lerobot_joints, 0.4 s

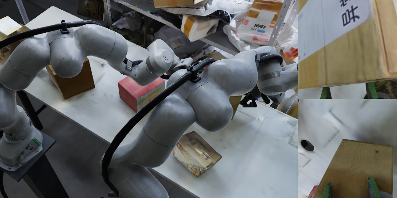R joints -15 35 -9 -89 37 107 8, 646 -431 146, 2 54 -84, -71 -58 -39, 51. L joints -40 44 0 -85 -79 137 56, 546 -307 141, -6 -82 -57, -55 -45 71, 51. Camera -303 -552 1260, 51 32 -79, 54 -84 0
{"right_j1.pos": -15.0, "right_j2.pos": 35.2, "right_j3.pos": -8.6, "right_j4.pos": -88.9, "right_j5.pos": 37.5, "right_j6.pos": 107.1, "right_j7.pos": 8.0, "right_grip.pos": 59, "left_j1.pos": -40.4, "left_j2.pos": 44.2, "left_j3.pos": 0.3, "left_j4.pos": -85.4, "left_j5.pos": -79.3, "left_j6.pos": 137.5, "left_j7.pos": 55.5, "left_grip.pos": 58}

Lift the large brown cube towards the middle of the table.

{"right_j1.pos": -14.3, "right_j2.pos": 33.0, "right_j3.pos": -8.2, "right_j4.pos": -92.3, "right_j5.pos": 37.3, "right_j6.pos": 106.2, "right_j7.pos": 8.6, "right_grip.pos": 58, "left_j1.pos": -40.3, "left_j2.pos": 43.6, "left_j3.pos": -0.1, "left_j4.pos": -85.9, "left_j5.pos": -80.5, "left_j6.pos": 138.2, "left_j7.pos": 56.5, "left_grip.pos": 59}
